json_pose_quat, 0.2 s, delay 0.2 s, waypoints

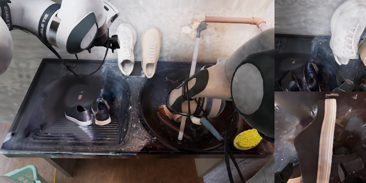R 476 -266 -68, 17 0 -99, -84 -53 -14, 89. L 569 137 231, 43 3 -90, 4 -100 -1, 89. Camera -2 7 707, 61 -2 -79, -1 -100 2
{"right": {"position": [0.476, -0.266, -0.068], "rotation": [0.040, -0.871, 0.483, -0.076], "gripper": 0.089}, "left": {"position": [0.569, 0.137, 0.231], "rotation": [0.011, -0.976, -0.016, -0.219], "gripper": 0.089}}

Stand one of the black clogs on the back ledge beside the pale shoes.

{"right": {"position": [0.485, -0.268, -0.085], "rotation": [0.043, -0.870, 0.482, -0.089]}, "left": {"position": [0.568, 0.137, 0.231], "rotation": [0.009, -0.976, -0.017, -0.216]}}
